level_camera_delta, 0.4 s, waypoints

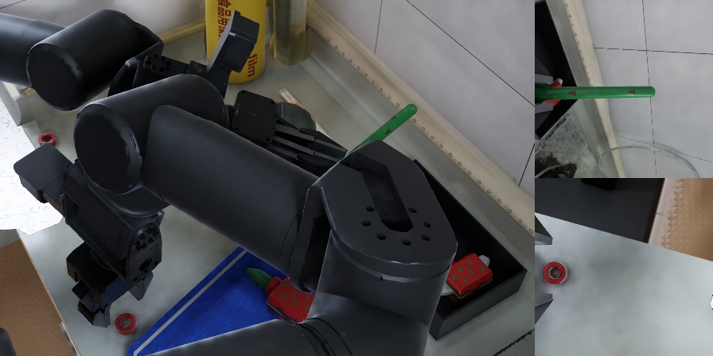R -171 763 471, -13 98 12, 68 0 73, 42. L 69 645 577, 94 33 -13, -8 -16 -98, 17. Camera 829, 0 76 65, 100 0 0

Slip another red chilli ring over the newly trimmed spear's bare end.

R501549507500500500501 L500500500500500500483
